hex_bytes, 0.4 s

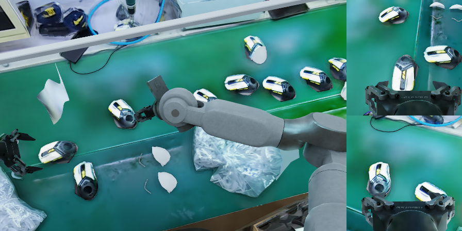R -75 943 450, -29 86 42, 83 1 55, 101. L -421 941 285, 46 87 18, 39 -2 -92, 101. Camera 1018, 0 91 41, 100 0 0

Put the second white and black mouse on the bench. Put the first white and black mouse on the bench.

7FB4807FD85B7CE79700075E7297AE6F0824A3B000
